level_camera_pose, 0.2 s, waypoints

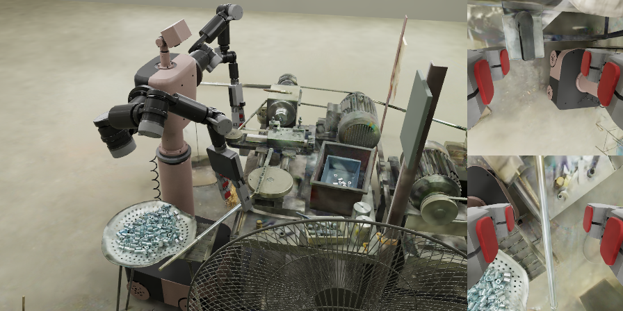R 13 1144 1337, 22 97 1, 65 -14 -75, 106. L 34 1270 2108, 10 94 -33, -30 -29 -91, 106. Camera 1318, 0 56 83, 100 0 0
R503786584522597501565486425106 L509818777510594467470471409106

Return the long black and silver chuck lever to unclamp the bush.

R503785584523597502566486426106 L509817777510594467470471409106
